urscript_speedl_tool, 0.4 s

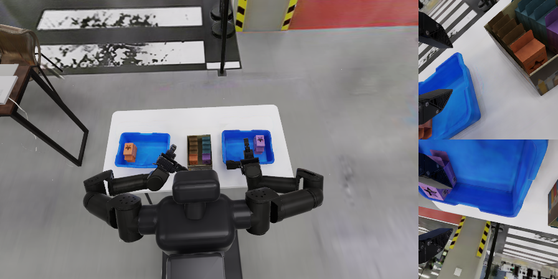R 232 1236 620, 4 51 86, -22 -84 50, 69. L -223 1235 566, -11 77 63, -58 46 -67, 69. Camera 1397, 1 89 47, 100 -1 0

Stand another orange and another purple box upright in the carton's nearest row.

speedl(in_tool([-0.035, -0.020, 0.001, -0.05, 0.00, 0.60]), a=5) # right
rq_move(85) # right
speedl(in_tool([-0.086, 0.074, 0.016, 0.09, -0.01, -0.73]), a=5) # left
rq_move(83) # left
